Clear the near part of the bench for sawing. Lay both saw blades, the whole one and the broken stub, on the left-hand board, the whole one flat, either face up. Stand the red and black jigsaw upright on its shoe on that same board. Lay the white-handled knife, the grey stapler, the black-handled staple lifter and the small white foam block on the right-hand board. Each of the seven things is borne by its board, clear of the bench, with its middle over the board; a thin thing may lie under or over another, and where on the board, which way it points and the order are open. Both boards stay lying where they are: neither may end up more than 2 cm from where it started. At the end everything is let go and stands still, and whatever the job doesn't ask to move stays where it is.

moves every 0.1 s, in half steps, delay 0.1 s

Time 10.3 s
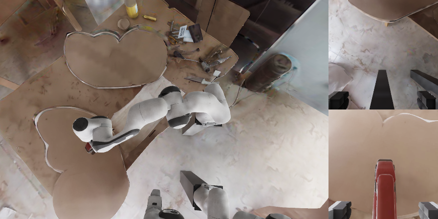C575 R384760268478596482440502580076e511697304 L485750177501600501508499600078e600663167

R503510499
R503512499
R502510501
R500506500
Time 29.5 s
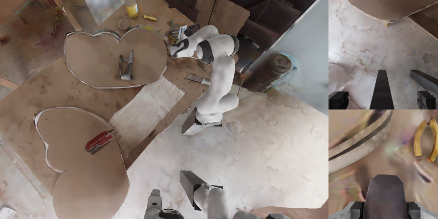C575 R528807460482597516556497583046e567680377 L485750177501600501508499600078e600663167

R496452495
R498486496
R499508497
hold
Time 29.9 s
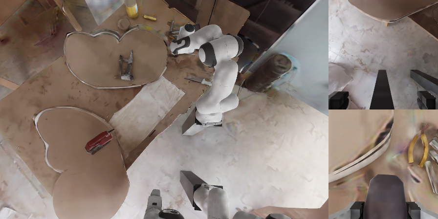C575 R528798459482597515556498583046e568674370 L485750177501600501508499600078e600663167

R499494502
R499494502
hold
hold
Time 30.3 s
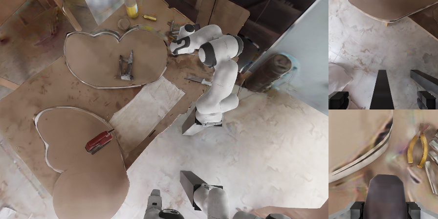C575 R528798459482597516556497583046e568675370 L485750177501600501508499600078e600663167

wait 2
R497500501501498498490e497500501
R487500502499490497490e494504503
R474502505499482497490e487508506
R461504512499472497490e481514512
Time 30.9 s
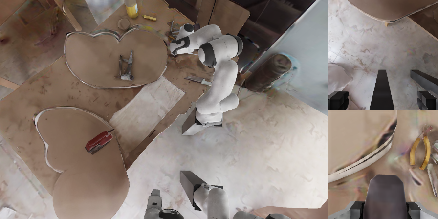C575 R526797459482597514552497586046e567675371 L485750177501600501508499600078e600663167

R450506514498464496490e476518516
R442506512498458496490e471522518
R433504511499452495490e468524516
R426506507499446495490e462526517
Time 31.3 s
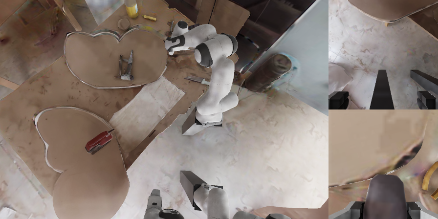C575 R514798461481598508524497597046e562678373 L485750177501600501508499600078e600663167

R420508506497442494490e459530518
R416506504496440495490e456532516
R415504499498438496490e455534513
R414504493497438498490e453534509
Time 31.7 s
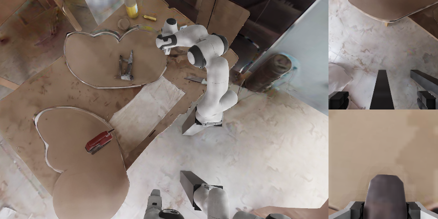C575 R497799460483599498479498598046e554684376 L485750177501600501508499600078e600663167

R415504487497438498490e452534507
R417502483497438498490e451536504
R421502481498440499490e453534500
R427502478497442498490e457534498
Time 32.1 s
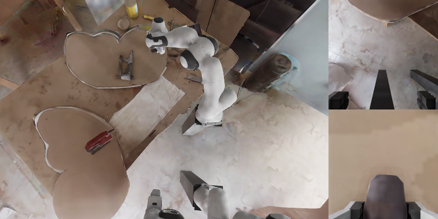C575 R478799456488599489436500576046e544691376 L485750177501600501508499600078e600663167

R434502478496448500490e460532497
R440500479497454501490e464530495
R451500480497460501490e469524493
R462502482498468499490e475520495
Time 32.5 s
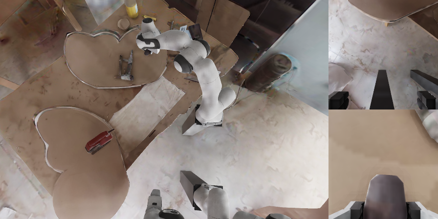C575 R464798451493598483411502546046e536696375 L485750177501600501508499600078e600663167

R474502489498478499490e483516497
R489502496500488500490e491510499
Re497504501
R501504503
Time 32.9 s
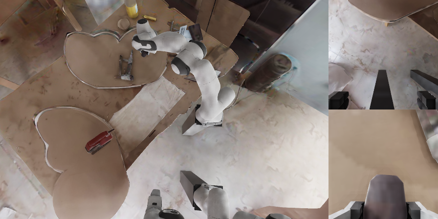C575 R459798448495598481406502533046e533699374 L485750177501600501508499600078e600663167

hold
hold
hold
hold
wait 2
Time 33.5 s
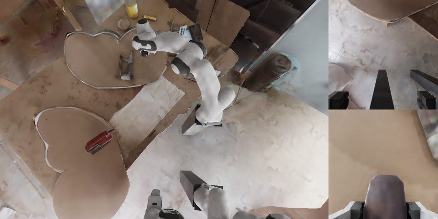C575 R459799448495598481406502533046e532699375 L485750177501600501508499600078e600663167

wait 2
R489522498
R477546496
R480544498
R493520500
